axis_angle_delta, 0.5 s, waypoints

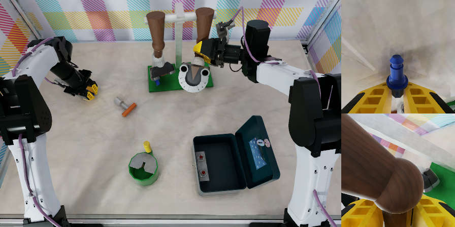R 529 -78 176, 28 95 -13, 39 -24 -89, 29. L 473 310 16, 0 -32 -95, 90 -40 14, 12. Camera 1 -3 701, 49 2 -87, 0 -100 -2

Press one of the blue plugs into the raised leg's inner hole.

right gripper: 0.0
left position: -6.0 0.7 2.1; rotation: -0.04 0.03 -1.00 26.1; gripper: 0.5
